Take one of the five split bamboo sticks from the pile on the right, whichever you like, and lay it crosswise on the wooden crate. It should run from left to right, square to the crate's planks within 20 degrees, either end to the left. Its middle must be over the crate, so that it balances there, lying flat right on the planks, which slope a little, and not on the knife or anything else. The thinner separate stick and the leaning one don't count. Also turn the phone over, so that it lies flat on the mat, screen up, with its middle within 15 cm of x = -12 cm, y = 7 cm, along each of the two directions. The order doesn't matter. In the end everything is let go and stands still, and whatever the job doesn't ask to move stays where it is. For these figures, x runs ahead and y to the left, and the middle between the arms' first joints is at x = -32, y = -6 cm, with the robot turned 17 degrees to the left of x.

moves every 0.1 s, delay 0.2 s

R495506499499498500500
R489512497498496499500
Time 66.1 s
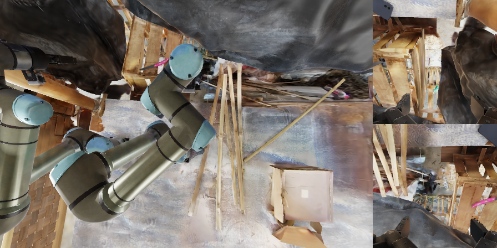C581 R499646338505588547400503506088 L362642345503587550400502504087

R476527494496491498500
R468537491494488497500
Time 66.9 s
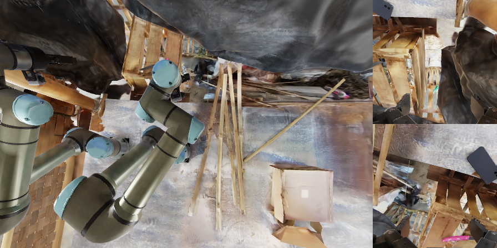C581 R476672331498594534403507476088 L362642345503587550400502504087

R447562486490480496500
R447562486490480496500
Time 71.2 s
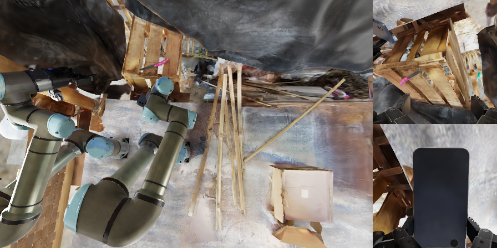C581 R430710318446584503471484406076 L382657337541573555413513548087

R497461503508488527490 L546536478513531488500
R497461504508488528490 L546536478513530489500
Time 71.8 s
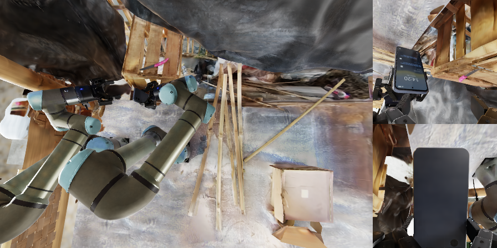C581 R428689319411545495500491400076 L407676325581547535456509590087

R499479502504494514490 L525520487506517494500
R499485502503495510490 L518515491505512496500
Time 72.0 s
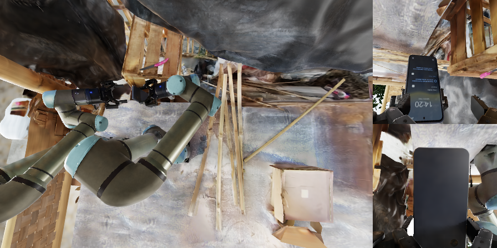C581 R427683319406532491508496400076 L415682322589540523473504596087

R499494501501498505490 L508506496502505498500
R500497501 L504503498
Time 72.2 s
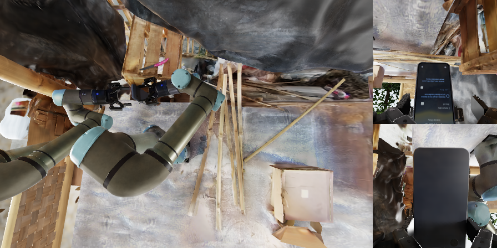C581 R427679320404523488512499401076 L419685320592535515483501599087

R501500500
hold
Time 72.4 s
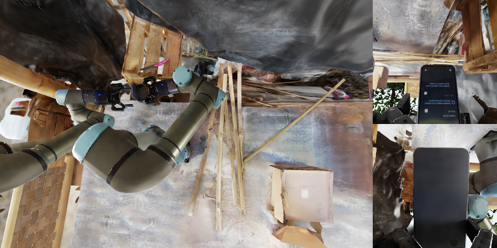C581 R427678320403521487514500401076 L421686319593534513486500599087

hold
hold
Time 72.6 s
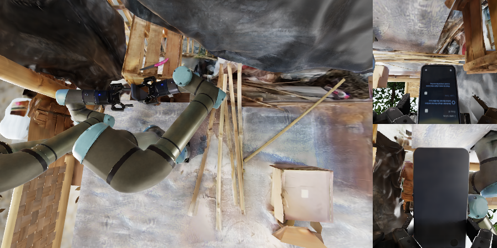C581 R427678320403520487513500401076 L421686319593534513486500599087

L506502501
L512504502
L522508503
L528511503
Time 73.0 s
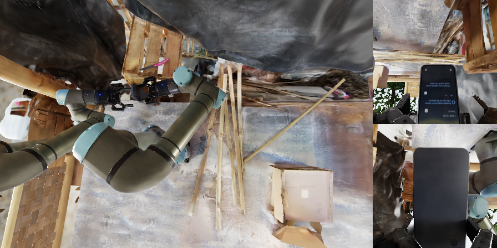C581 R427678320403520487513500401076 L422687319593534513486500599087

L529512502
L525510502
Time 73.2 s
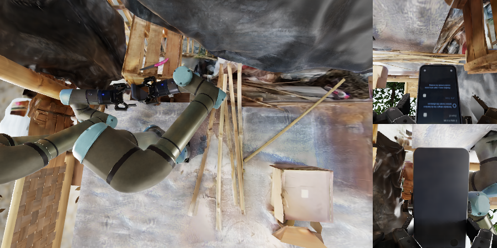C581 R427678320403520487513500401076 L426688320593534513486500599087

L516507502
L511505501
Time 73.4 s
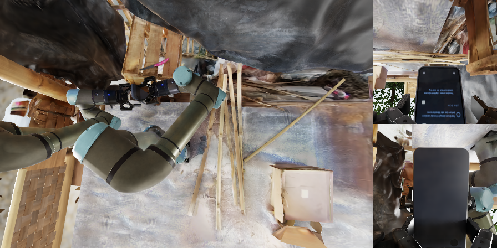C581 R427678320403520487513500401076 L431690320593534513486500599087

L505502501500500500460
L502500500500500500460
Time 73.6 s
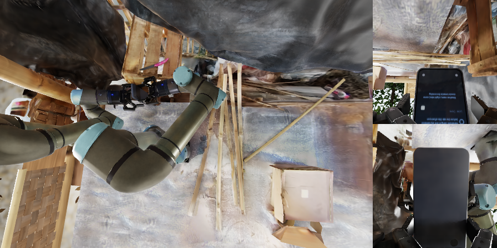C581 R427678320403520487513500401076 L434691321593534513486500599087

L500500500500500500460
L500500500500500500460
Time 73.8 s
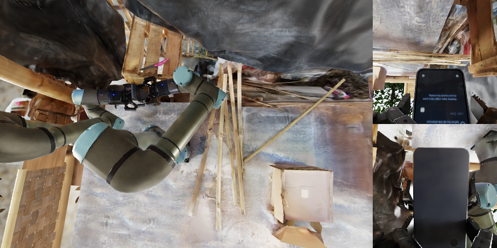C581 R427678320403520487513500401076 L435691321593534513486500599081

L500500500500500500460
L500500500500500500460
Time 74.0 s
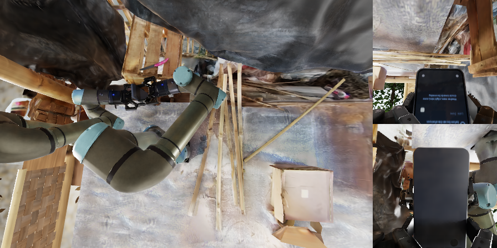C581 R427678320403520487513500401076 L435691321593534513486500599076

hold
R500500500500500500514
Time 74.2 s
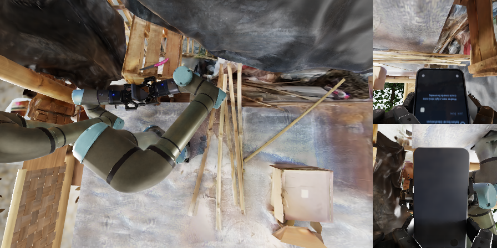C581 R427678320403520487513500401076 L435691321593534513486500599076

R500500500500500500512
R505499502500500500512
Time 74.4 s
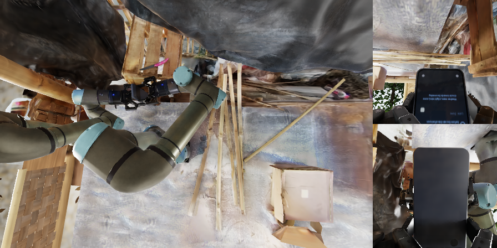C581 R427678320403520487513500401076 L435691321593534513486500599076

R510498503500500500508
R523496507500501498500
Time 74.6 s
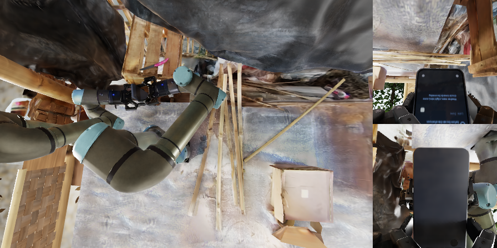C581 R427678320403520487513500401084 L435691321593534513486500599076

R532496509499503497500
R545498512497508492500 L496502500499499503490
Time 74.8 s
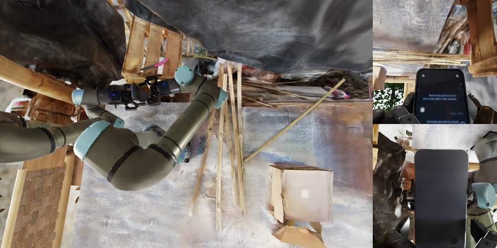C581 R430677320403520487513500401088 L435691321593534513486500599076

R552501512495512489500 L492505501498497506490
R557506513494518483500 L483510501496494514490
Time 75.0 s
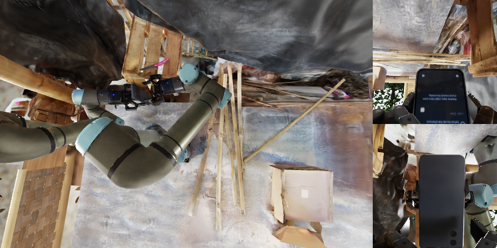C581 R436677322403523489511499401088 L435692321593534513486501599076

R558509513493521480500 L477515502494492519490
R558512512492523477500 L468519501492489526490
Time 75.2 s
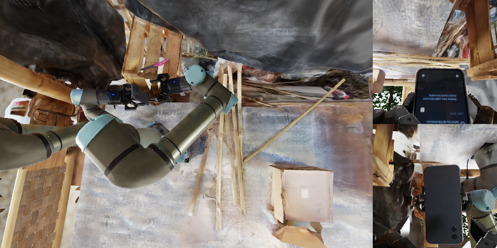C581 R446677325405530496502495400088 L433693321591539514484502599076

R559512512491524477500 L464522502491487528490
R558512511491524477500 L461523502491486531490
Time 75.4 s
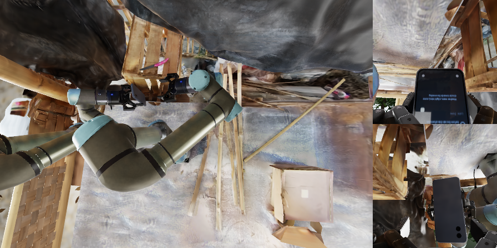C581 R456679327410543507488491401088 L429696321584552517478504597076

R559512511491524477500 L461523502490486531490
R559512511491524477500 L463523499489487531490
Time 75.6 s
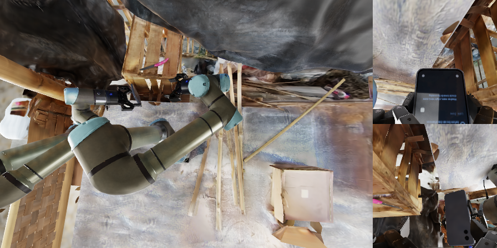C581 R467682329419556517472489405088 L422700322571567520469504595076

R559512511491524478500 L465524495488487529490
R558513508490525478500 L470527487485487528490
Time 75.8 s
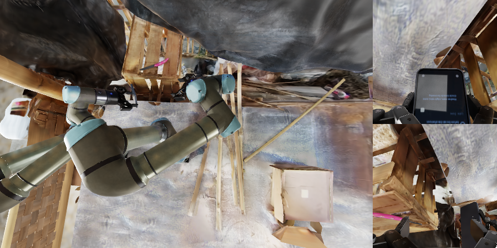C581 R478684331431568525456489411088 L414705322554582521460504591076

R557514504490524479500 L474529480483487527490
R552519491489524482500 L480532472480487526490
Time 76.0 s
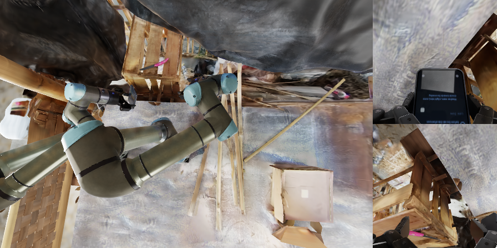C581 R489686333446579530441491420088 L408709321537592517452503588076

R549523481488524485500 L483533468478487525490
R543530463486526489500 L485534466477486524490
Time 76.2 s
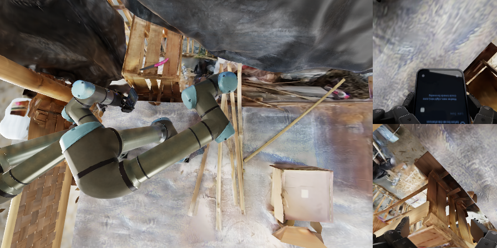C581 R497688334459585532431494428088 L405714318523597511446504584076

R540534454486526492500 L485533466477486524490
R537538444486527495500 L485533466478487524490
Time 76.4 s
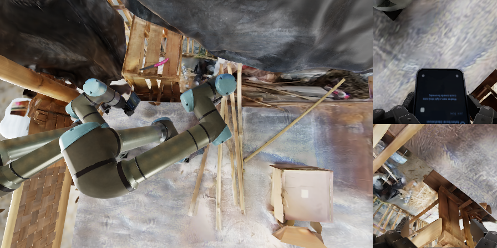C581 R506692331472591531421496439088 L401720312507600499438505579076

R537538443486526495500 L485532466478488524490
R536538442485526495500 L488532471482490520490
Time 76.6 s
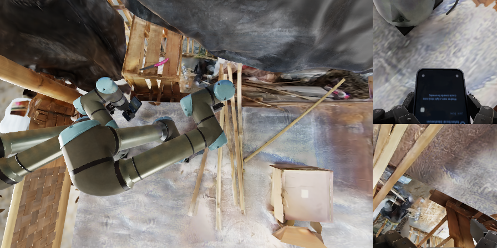C581 R513699323482595526412496453088 L398726306493598484431507572076

R536538442485526495500 L490532476485491516490
R532534448487524496500 L494531486491494510490
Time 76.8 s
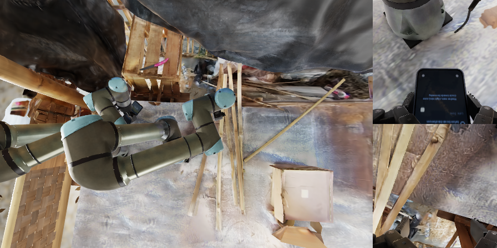C581 R522707310490598518404496473088 L395733298478591466423505564076

R528530454489521497500 L495529491494496506490
R519521469492514498500 L498523497498499502490
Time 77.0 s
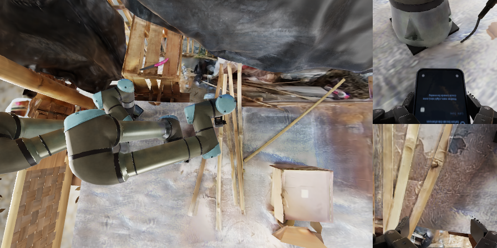C581 R528714300496599510401497489088 L394739294471586458420503559076

R513515478494510498500 L499518498
R505507491498504499500 L500511500
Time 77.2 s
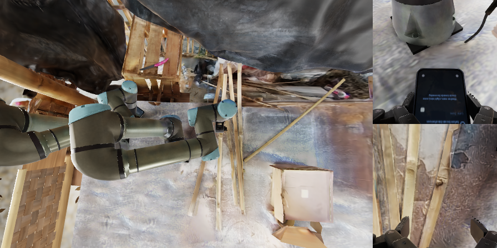C581 R533719292499600504400499502088 L393744293470584454418502558076

R502503495 L499507499
L499503499
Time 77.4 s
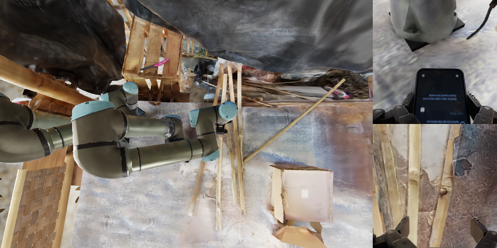C581 R535722289500600500400500507088 L393747293470583454418502558076

hold
hold
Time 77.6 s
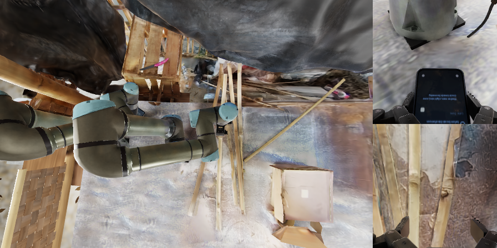C581 R535722288500600500400500508088 L393748293470583454418502558076

hold
R502502497500500500490 L499500500500500500514
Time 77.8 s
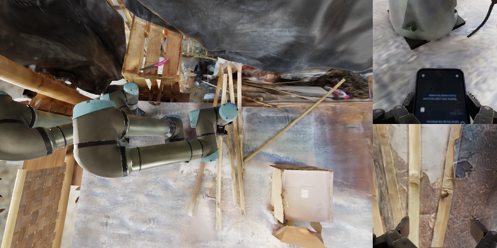C581 R535722288500600500400500508088 L393748293470583454418502558076

R503504492500500500490 L499499500500500500511
R507509482500500500481 L500494501500500500511
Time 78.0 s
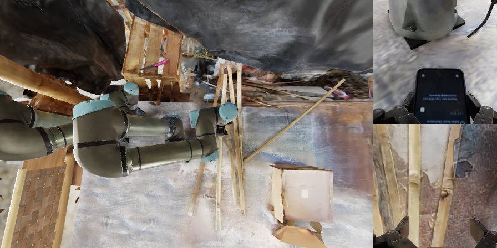C581 R535722288500600500400500508088 L393748293469583454418502558076

R510512475500501500490 L501488501500500500507
R513516466500501500481 L502475506
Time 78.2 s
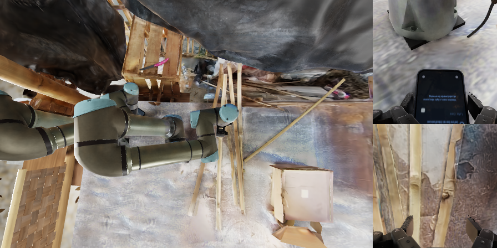C581 R536723286500600500400500508078 L393748293469583454418502558083

R514518462500501500489 L501465509502499499500
R515520459500500500480 L496454523506498496500
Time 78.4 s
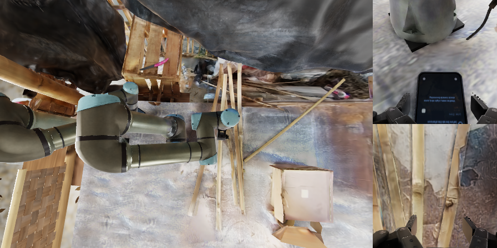C581 R538725281500600500400500508068 L393746293469583454418502558087

R516520460500500500489 L490451532510497494500
R514518464500500500490 L482449548515496491500
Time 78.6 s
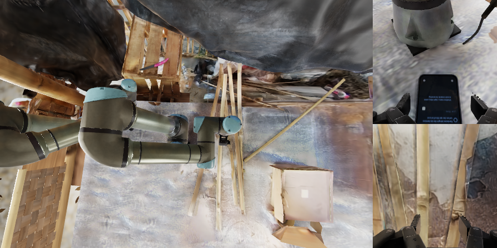C581 R541729274500600500400500509058 L393739295470584455418502557087

R512517467 L477450556518496489500
R508512477 L473448560521494488500
